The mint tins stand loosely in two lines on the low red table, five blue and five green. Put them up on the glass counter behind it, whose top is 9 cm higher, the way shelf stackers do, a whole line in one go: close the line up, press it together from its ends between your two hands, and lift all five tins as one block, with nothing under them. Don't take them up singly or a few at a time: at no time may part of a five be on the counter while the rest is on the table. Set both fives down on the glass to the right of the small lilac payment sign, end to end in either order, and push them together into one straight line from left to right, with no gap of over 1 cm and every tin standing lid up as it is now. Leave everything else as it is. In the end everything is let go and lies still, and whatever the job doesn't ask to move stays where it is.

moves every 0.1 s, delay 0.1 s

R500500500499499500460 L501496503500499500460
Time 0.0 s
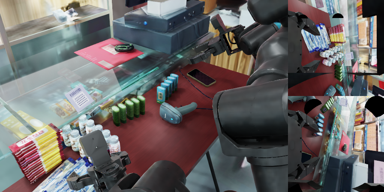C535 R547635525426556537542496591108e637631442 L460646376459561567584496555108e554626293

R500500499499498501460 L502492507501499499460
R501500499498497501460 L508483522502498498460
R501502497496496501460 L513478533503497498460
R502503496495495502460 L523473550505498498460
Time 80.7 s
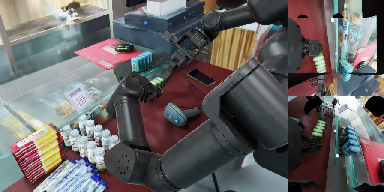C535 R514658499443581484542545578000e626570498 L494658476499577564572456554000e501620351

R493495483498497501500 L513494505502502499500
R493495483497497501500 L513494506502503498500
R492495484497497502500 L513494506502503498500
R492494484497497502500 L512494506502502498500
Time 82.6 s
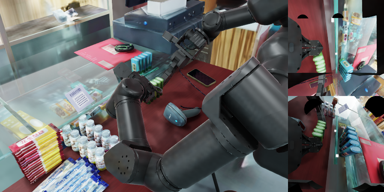C535 R514658499443581484542545579000e626570498 L494658476499577564572457554000e501620351

R493495484497497501500 L514493506502503498500
R492495485498497502500 L514493506502502498500
R491495485498497502500 L513493506502502499500
R492495485498497502500 L513493506502503499500
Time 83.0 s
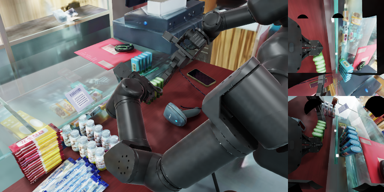C535 R514658499444581484543545579000e626570498 L494658476498577564572457554000e501620351

R492495484497497502500 L513494506502503498500
R492495484497497502500 L513494506502503498500
R492495484497497502500 L513494506502502498500
R492495484498497502500 L513493506502502498500
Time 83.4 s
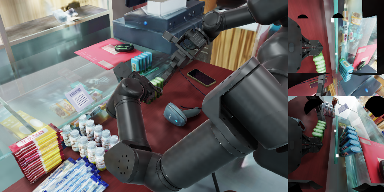C535 R514658499443581484542545579000e626570498 L494658476498577564572457554000e501620351

R493496484498497502500 L514493506502503498500
R493496484498497501500 L514493506503503498500
R493495484497497501500 L514493506503503498500
R492495484497497502500 L513494505502503498500
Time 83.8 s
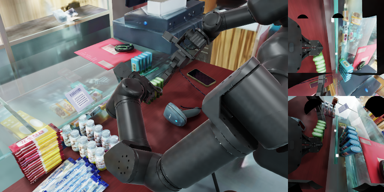C535 R514658499444581484542545579000e626570498 L494658476499577564572457554000e501620351

R491495484498497502500 L512494505502502499500
R491495484498497502500 L512493505502502499500
R490488482497497502500 L511487503502502498500
R489482480497497502500 L509481502502503498500
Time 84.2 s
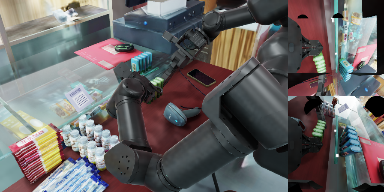C535 R514658499444581484542545579000e626570498 L495658476499577564572457554000e501620351

R485470477498497502500 L505470500502503499500
R483462475498497502500 L503462498502502499500
R480457474498496503500 L501457497503502499500
R479457473498496503500 L500456496503502499500
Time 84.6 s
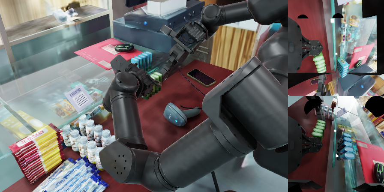C535 R512649496444581484543545578000e625568498 L492648473499577563572457554000e498618350

R472462470498496503500 L492462494503502499500
R466466468498496502500 L486467492503502499500
R461477467497496502500 L481478490502502499500
R458484468497495503500e464506496 L478486491502502499500
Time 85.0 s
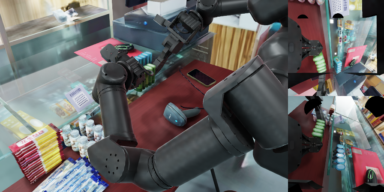C535 R501636490444581484542545579000e618565498 L482636467498577564572457554000e493613348

R470490472498496502500e474508496 L490492496502502498500
R470493474498496502500 L489494498502502498500
R464496474497496502500 L484495498502503498500
R469495473497496502500 L487495499
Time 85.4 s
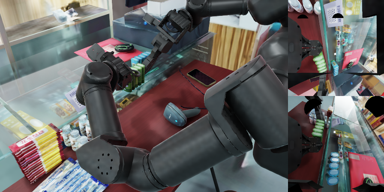C535 R492636488444581484542545579000e609566497 L473635464498577564571456555000e489609346

R469495480497496502500 L487496505
R462495486497497501500 L482497510502503498500
R469494484498497502500 L487496509
R472494491498496502500 L490496516
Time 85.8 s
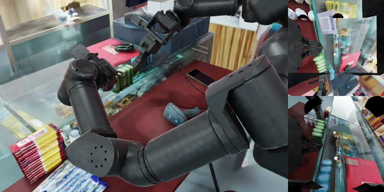C535 R481636487444581483541545579000e597566494 L462635464498577564571456555000e486604347

R471497497497496501500 L491498522502503499500
R472495496498497502500 L492496520
R477499493498497502500 L498499517
R481503492498497501500 L501503516501502498500
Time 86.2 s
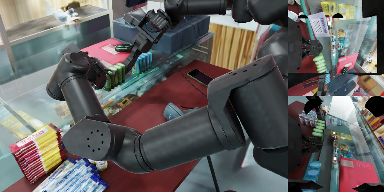C535 R473637491444581482540546579000e587565489 L454636468497576564571456555000e484599352

R483503490498498501500 L503504515
R485501489498498502500e484504489 L504501514502502499500
R488498485498497502500 L507498511502503499500
R491499482497497502500 L510500509502503498500
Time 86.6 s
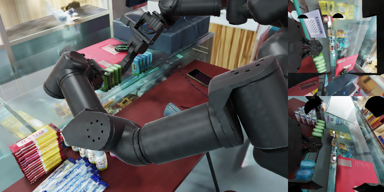C535 R469640494444581483541545580000e581566486 L451639471497577564571456555000e483597355

R492500482497497502500 L511501508502502499500
R492502482497497501500 L512502508
R492502482498497501500 L513502507501503499500
R492502482498497502500 L512501507502503498500
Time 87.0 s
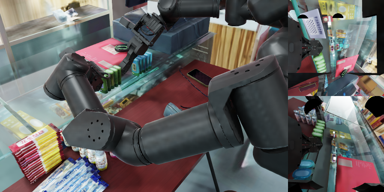C535 R469642495444581483541545579000e580566485 L450642471497577564571457556000e484597356

R492503481497497502500 L512501508502503498500
R493500481497497501500 L512500508502503499500
R493498481498497501500 L513498508501503499500
R494498481498497501500 L513498507501503498500
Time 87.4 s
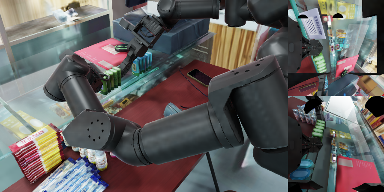C535 R468643495443581483541545579000e580567485 L450643471497576564571456555000e484597356

R494498480497497501500 L514498507501502498500
R494498481497497501500 L514498507502502498500
R494498481497497501500 L514497507502503499500
R494498480497497501500 L514497507501503499500
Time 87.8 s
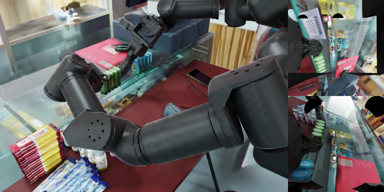C535 R468643495444581483541545579000e579567485 L450643471497576564571456556000e484597356

R494498480497497501500 L513497507501503498500
R494498480498497501500 L513497507501503498500
R494498480498497501500 L513497507502503499500
R494498480497496501500 L514497507502503499500
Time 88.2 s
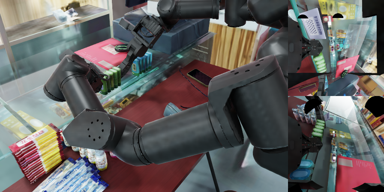C535 R468643495444581484541545580000e579567485 L450643471497577564571456555000e484597356

R494498480497496502500 L514497507502503498500
R494498481497497501500 L513497507501503498500
R494498480497497501500 L513497507501503498500
R494497481498497501500 L513497507501503499500
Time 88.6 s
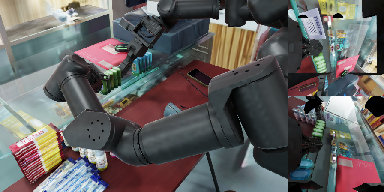C535 R468643495443581483540545579000e580567485 L450643471497577564571456555000e484597356

R494497481498497501500 L513497507502503499500
R494497481497497501500 L514497507502503499500
R494497481497497501500 L514497507502503498500
R494497481497497501500 L513497507501503498500
